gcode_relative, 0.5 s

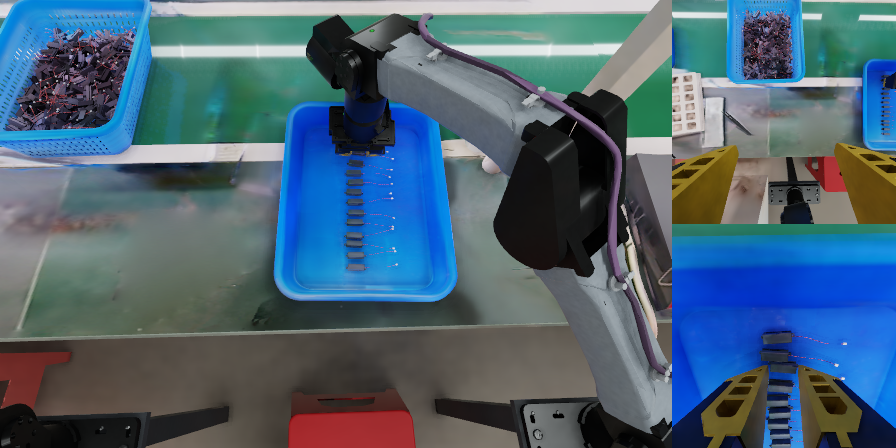R 445 -56 22, 19 -1 -98, -5 -100 0, 26. L 274 392 317, 50 -1 -87, 1 -100 2, 93. Camera 62 0 547, 41 -2 -91, -3 -100 1

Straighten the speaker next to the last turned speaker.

T1 G91 G1 X3.3 Y5.1 Z30.0 A2.0 B-3.0 C1.4 S15.5
T2 G91 G1 X0.0 Y0.0 Z0.0 A0.0 B0.0 C0.0 S93.0
